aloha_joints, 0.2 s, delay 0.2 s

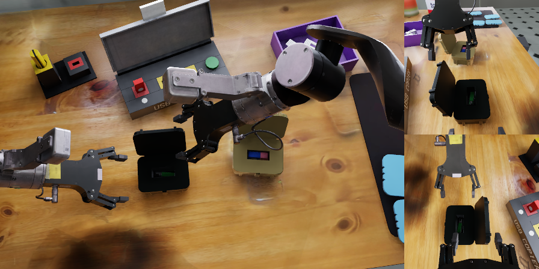R joints 84 39 -103 -96 59 23 34, 391 31 115, -3 69 -73, 100 3 0, 59. L joints -65 68 103 -93 -48 -13 -45, 344 151 40, 3 -83 -55, -100 -4 0, 70. Camera 125 14 812, 36 -2 -93, -5 -100 0
[-1.137, 1.184, 1.794, -1.630, -0.839, -0.223, -0.778, 0.99, 1.472, 0.679, -1.803, -1.678, 1.023, 0.393, 0.597, 0.84]

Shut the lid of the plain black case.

[-1.135, 1.176, 1.789, -1.610, -0.847, -0.235, -0.784, 1.00, 1.472, 0.679, -1.803, -1.678, 1.023, 0.393, 0.597, 0.84]
